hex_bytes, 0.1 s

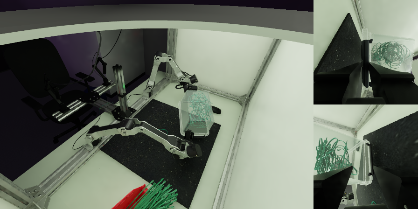R 210 738 573, 47 33 82, -5 94 -34, 54. L 250 697 873, 8 25 -97, 2 -97 -25, 17. Camera 820, 0 64 76, 100 0 0

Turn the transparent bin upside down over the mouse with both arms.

8008008008008008005FA8008008007FE81380AFFF
